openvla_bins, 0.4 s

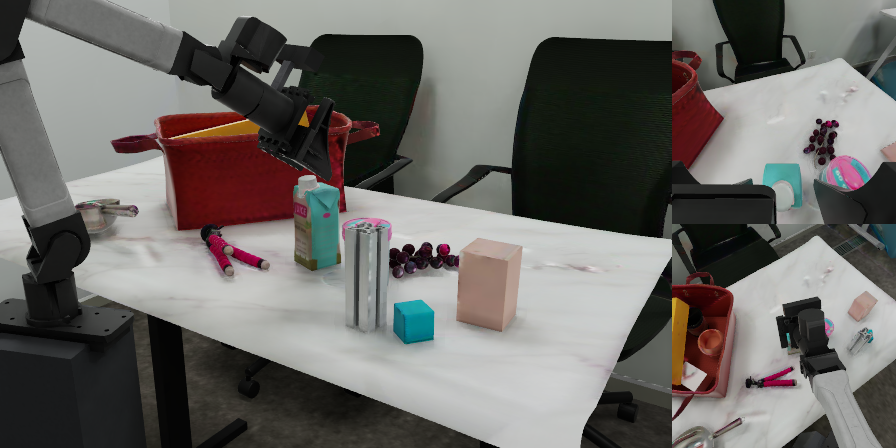R -38 -83 1108, 69 38 62, 56 25 -79, 74. Camera 432, -1 -95 -32

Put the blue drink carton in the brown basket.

128 128 128 128 128 127 255
